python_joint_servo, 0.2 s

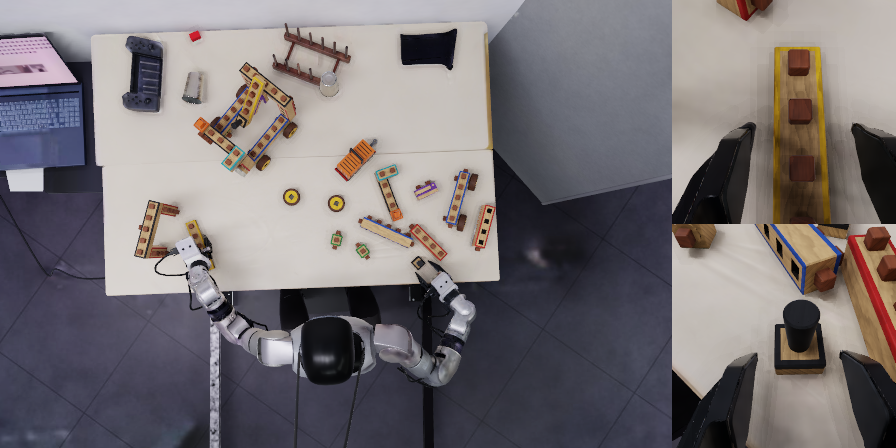R joints 31 -38 -25 3 28 -11 64, 150 -282 30, 69 53 -49, 60 -80 0, 47. L joints -15 40 34 -3 -17 72 -17, 289 388 34, 68 21 -71, 30 -95 0, 53. Camera 240 -24 1505, 5 -1 -100, -9 -100 0
right.servo_j([0.541, -0.667, -0.439, 0.044, 0.491, -0.189, 1.109])
right.gripper.move(0.047)
left.servo_j([-0.270, 0.704, 0.600, -0.046, -0.288, 1.249, -0.297])
left.gripper.move(0.053)

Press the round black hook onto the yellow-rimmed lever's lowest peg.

right.servo_j([0.492, -0.651, -0.380, 0.025, 0.438, -0.154, 1.040])
right.gripper.move(0.046)
left.servo_j([-0.316, 0.696, 0.552, 0.107, -0.261, 1.118, -0.302])
left.gripper.move(0.052)
